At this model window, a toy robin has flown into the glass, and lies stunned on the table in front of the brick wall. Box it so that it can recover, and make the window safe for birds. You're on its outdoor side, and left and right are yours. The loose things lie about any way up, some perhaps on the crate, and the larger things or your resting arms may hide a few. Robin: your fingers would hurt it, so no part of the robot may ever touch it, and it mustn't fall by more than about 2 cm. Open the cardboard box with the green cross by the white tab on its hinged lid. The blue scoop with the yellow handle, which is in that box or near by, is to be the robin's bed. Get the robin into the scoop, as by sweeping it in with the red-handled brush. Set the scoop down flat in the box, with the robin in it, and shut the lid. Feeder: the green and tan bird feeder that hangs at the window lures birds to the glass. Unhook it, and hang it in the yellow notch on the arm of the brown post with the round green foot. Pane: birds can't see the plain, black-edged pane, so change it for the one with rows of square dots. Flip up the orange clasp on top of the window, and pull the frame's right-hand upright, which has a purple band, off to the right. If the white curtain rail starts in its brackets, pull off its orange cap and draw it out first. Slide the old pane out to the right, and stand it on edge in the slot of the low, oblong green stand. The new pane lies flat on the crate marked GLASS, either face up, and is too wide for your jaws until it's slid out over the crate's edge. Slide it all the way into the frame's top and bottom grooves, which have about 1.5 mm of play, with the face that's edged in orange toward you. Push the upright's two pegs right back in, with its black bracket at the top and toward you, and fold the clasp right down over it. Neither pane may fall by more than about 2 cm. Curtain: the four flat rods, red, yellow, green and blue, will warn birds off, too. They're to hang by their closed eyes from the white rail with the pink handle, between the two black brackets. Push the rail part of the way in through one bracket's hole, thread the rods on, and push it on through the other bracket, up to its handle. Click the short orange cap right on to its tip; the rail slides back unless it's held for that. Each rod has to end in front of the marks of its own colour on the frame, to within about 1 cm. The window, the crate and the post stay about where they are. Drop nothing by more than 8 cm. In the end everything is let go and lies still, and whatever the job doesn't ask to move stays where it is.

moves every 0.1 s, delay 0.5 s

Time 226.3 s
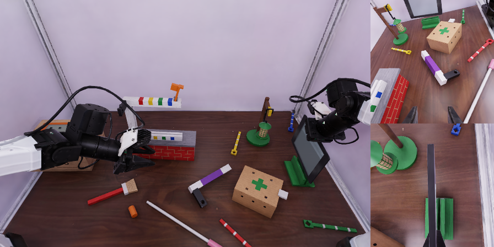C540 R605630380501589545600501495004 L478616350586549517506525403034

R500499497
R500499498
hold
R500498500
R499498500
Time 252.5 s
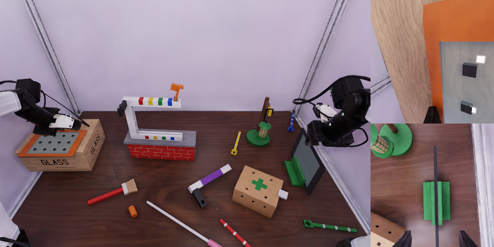C540 R605625372503591540600500492054 L378639408506589546490546412000

L502493504489499501500
L502493503493499501500
L502490505497499501500
L502488508
L502489510502499501500
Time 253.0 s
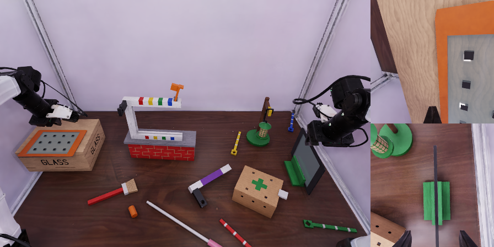C540 R605625372503591540600500492054 L377632409504594533491533406000

L501489512503500501500
L501490512504500501500
L501489513504500501500
L501490510504500501500
L502490509504500501500
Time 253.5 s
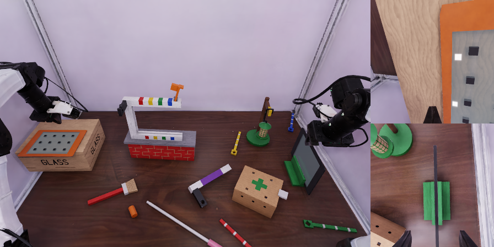C540 R605625372503591540600500492054 L376632410504596527491527404000

L502491506503500501500
L502491506503500501500
L502491506503500501500
L502491506503500501500
L502492506503500501500
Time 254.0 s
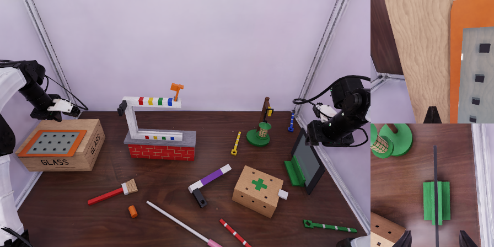C540 R605625372503591540600500492054 L376631412503596527491528404000

L502495504
L502498502
L502499502
hold
hold
hold
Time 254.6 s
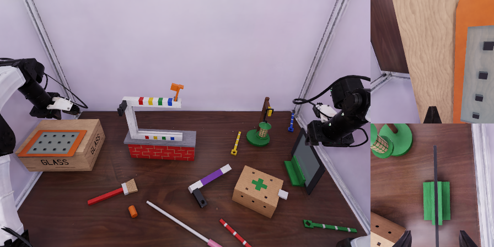C540 R605625372503591540600500492054 L376629413503595530491530405000

hold
hold
L498506506504500500500
L497511511507500501500
L498520507505500501500
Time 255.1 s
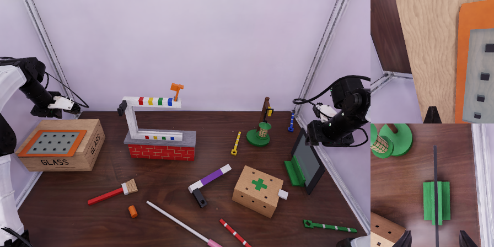C540 R605625372503591540600500492054 L377629414503595530491530405000

L499516503505500501500
L499504503506500501500
L499496503507500501500
L499493503507500501500
L499497502505500501500
L499499502504500500500
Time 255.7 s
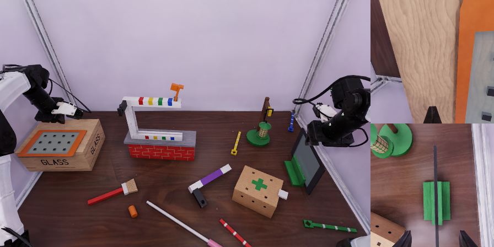C540 R605625372503591540600500492054 L377639414503596528491528404000

L499501502
L500503499502500500500
L500506498500500500500
L500509496
L500510496498500499500
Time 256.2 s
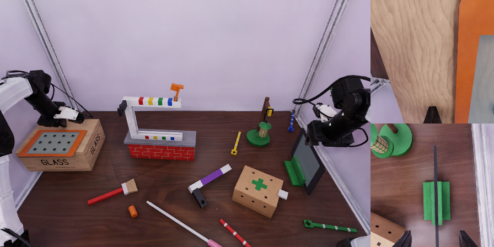C540 R605625372503591540600500492054 L377640414503595530491531405000

L500510495
L500510496
L500510496
L500510496
L500510496
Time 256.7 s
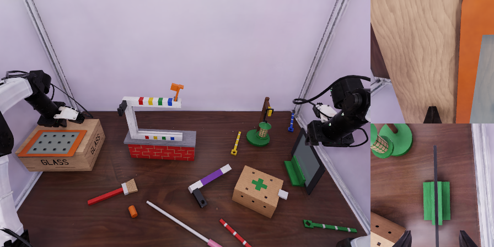C540 R605625372503591540600500492054 L377640415502595531491532406000

L500510496
L500510496
L500510496
L500512497499500500500
L500516499500501500500
L498516495
L496516490
L494517486
L493517481496500499500
L494517477494500499500
L495516474493500499500
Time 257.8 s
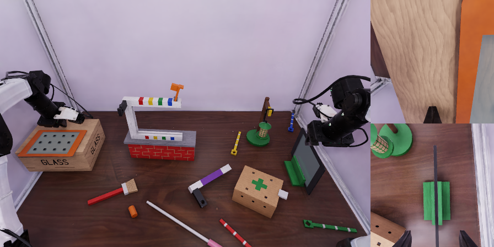C540 R605625372503591540600500492054 L377640415502594533491533406000

L495516470492500500500
L496516466490501500500
L498516463489501500500
L500516461488500499500
L501516462487500499500
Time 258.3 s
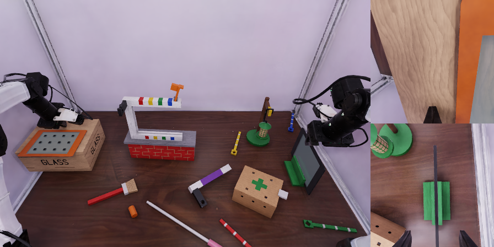C540 R605625372503591540600500492054 L377640415502592539491539408000

L502516462487500499500
L502516463486500499500
L503516461486500498500
L504517462486500498500
L503517464486500498500
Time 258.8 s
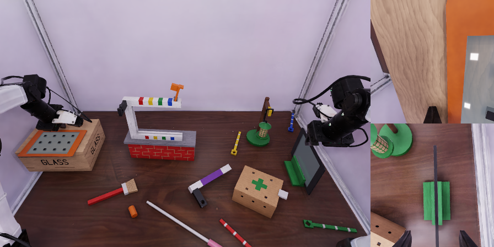C540 R605625372503591540600500492054 L377640412502591542490542410000

L502517466486500498500
L502517468486500498500
L502517468486500498500
L502517468486500498500
L502517468486500498500
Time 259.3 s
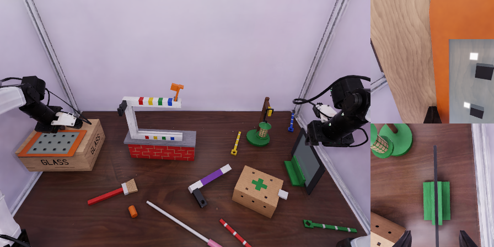C540 R605625372503591540600500492054 L377640410502591542490542410000

L502517468486500498500
L502517468486500498500
L502516464486500498500
L502516461486500499500
L502516458486500499500
L502516457486500498500
L502516459486500498500
L501517459486500498500
L501517459485500498500
L501517458485500498500
L500517460485500498500
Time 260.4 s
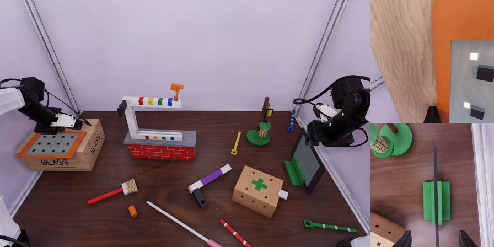C540 R605625372503591540600500492054 L377640408502590543490543410000

L500517462485500498500
L500517464485500498500
L500517465485500499500
L500517465485500499500
L500517465485500498500
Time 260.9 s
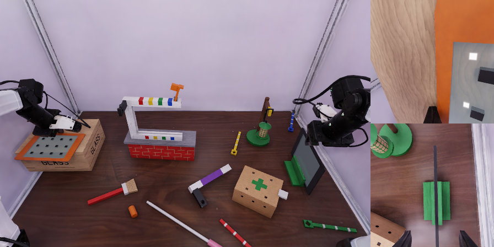C540 R605625372503591540600500492054 L378640405502590543491543410000

L500517465485500498500
L500517465485500498500
L502511479490500499500
L505506493495500499500
L506503500497500499500
L505500505499500499500
L506498511500500499500
L508496502496500499500
L509494493493501498500
L503479494496497500500
L497464500501494503500
L497461502506487507514
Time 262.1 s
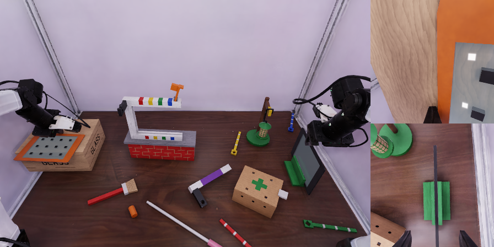C540 R605625372503591540600500492054 L378640405502591542491542410000

L499466497508482510506
L511474482508479512506
L519473474510478513500
L513472481511482511500
L510472481515482510505
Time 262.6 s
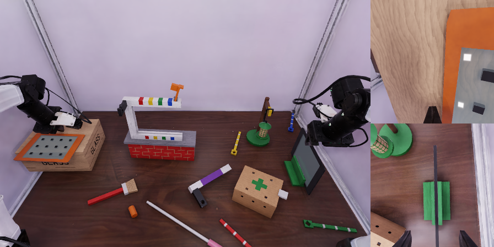C540 R605625372503591540600500492054 L378635406500592540495539408001

L507477478516480510505
L504482479514483509500
L508478478517484509500
L507476477520483509500
L506480467522481510508
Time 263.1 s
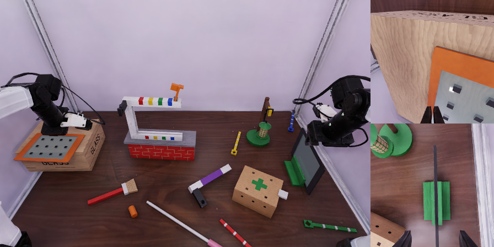C540 R605625372503591540600500492054 L388632398482589541505542410006

L507478466525481509508
L502477468528480508509
L498478470529480507505
L494480471530480506507
L492482471530480506500
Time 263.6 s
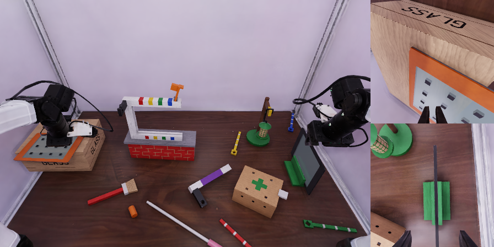C540 R605625372503591540600500492054 L393633384466582545514552416012

L488487471528479506506
L486491471526478506500
L485497477524478507506
L484501481521477509500
L483501486521477510507
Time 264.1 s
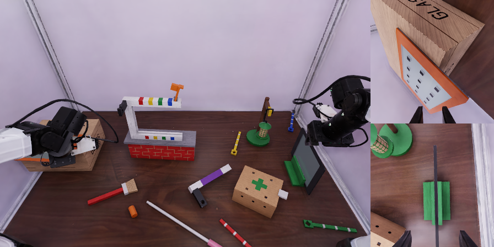C540 R605625372503591540600500492054 L396632371453568556520570432023

L483502489520478512505
L485499493522480513500
L487495496524483514500
L494490504526488514500
L501483511527492512500
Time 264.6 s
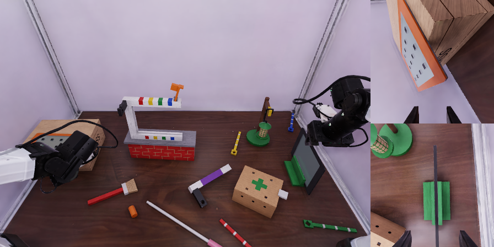C540 R605625372503591540600500492054 L394635361435551556528585455033

L505479515525496509500
L504481513520499508500
L501485508515501508500
L501489506511501509500
L501491506508502509500
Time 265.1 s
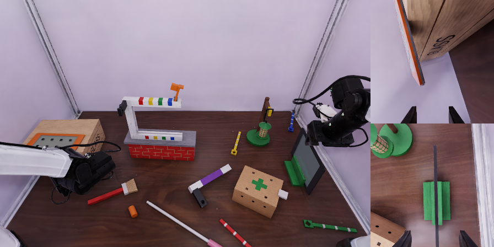C540 R605625372503591540600500492054 L391642359419532549522594476036

L501492505506502509500
L501490505505502507500
L500491504504502507500
L501489504503503506500
L502487505503503505500
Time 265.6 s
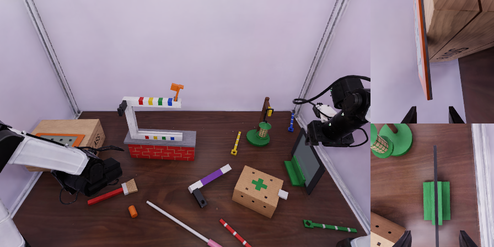C540 R605625372503591540600500492054 L392643362416521550517598489036

L502486505503503505500
L502486505503503505500
L502486505503503505500
L502487505503503505500
L501488504503502504500
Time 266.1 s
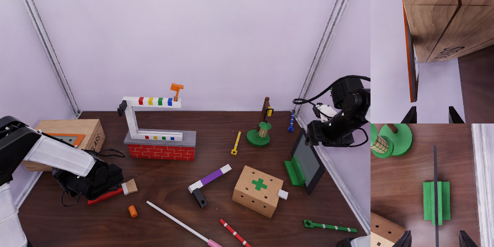C540 R605625372503591540600500492054 L392644361415518550515598490036

L501490503502502503500
L501493502
L501495501
L501498501
hold
hold
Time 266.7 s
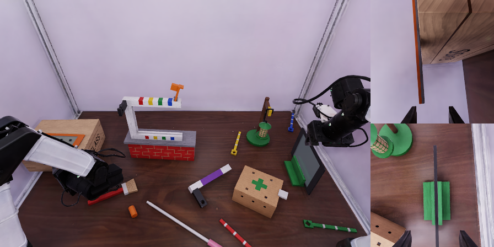C540 R605625372503591540600500492054 L392642362415514552511599491036

hold
L498501509
L496503519
L494501523
L492500522502499499500
L494499522
L496499520
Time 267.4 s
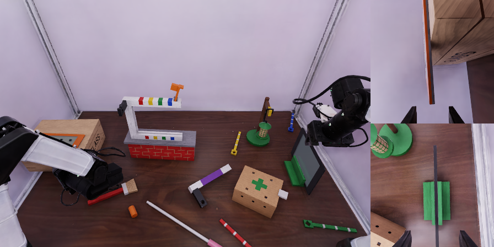C540 R605625372503591540600500492054 L392640363416512553509599491036

L497499520
L498499520503500499500
L497502516
L495507511500499499500
L495510506
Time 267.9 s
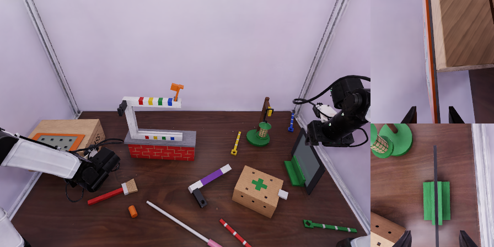C540 R605625372503591540600500492054 L391640370416513553509599491036

L496511503
L497510503
L497509503
L497509503
L497509503
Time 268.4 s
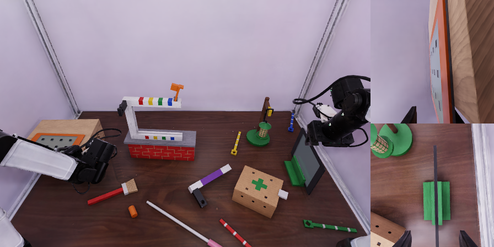C540 R605625372503591540600500492054 L391638375416511553509599493036

L498508503
L500506502
L501504501500501498475
L501502501500501498475
L500502500501501499484
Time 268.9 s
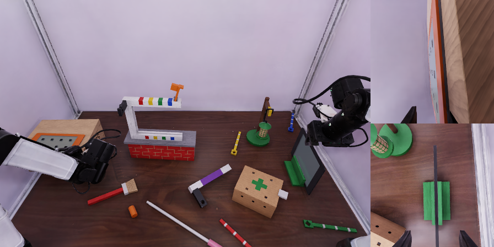C540 R605625372503591540600500492054 L390639375415511552508599492036

hold
hold
hold
L499496499498500501500
L499492499496500502500
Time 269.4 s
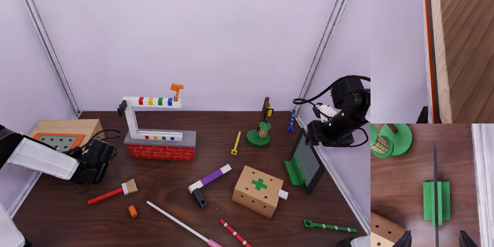C540 R605625372503591540600500492054 L390640376416513553510599492011

L499490499498500501489
L500487499500500500489
L500488500500500499494
L500499500496502499500
L500491499494501501500
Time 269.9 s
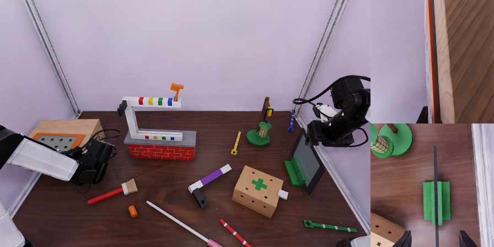C540 R605625372503591540600500492054 L390640376416513553510599493011

L499482497491501502500
L499473498492501502496
L500467498496501500496
L500467499501500499497
L501464501506499499497
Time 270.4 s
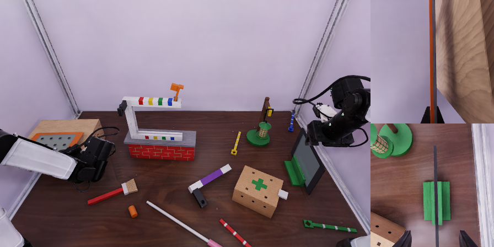C540 R605625372503591540600500492054 L390637376415511552509599495004

L500470502507499499497
L500476501507498500497
L500480501506498500497
L500481501506498500497
L500481501506498500497
